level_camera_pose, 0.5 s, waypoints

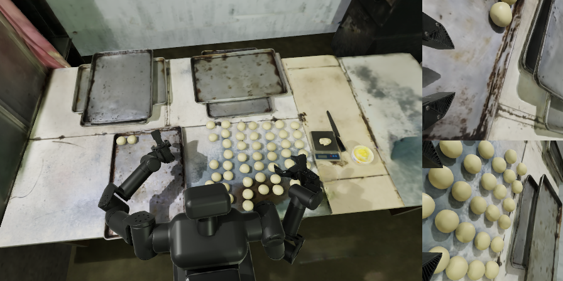R 376 1208 538, -38 57 73, 88 0 47, 108. L -334 1272 674, -34 72 61, 87 0 49, 65. Camera 1347, -1 88 48, 100 1 0
R594802384462557573588500547108 L417818418466572561587500549065

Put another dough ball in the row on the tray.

L467818400502572569600500497067
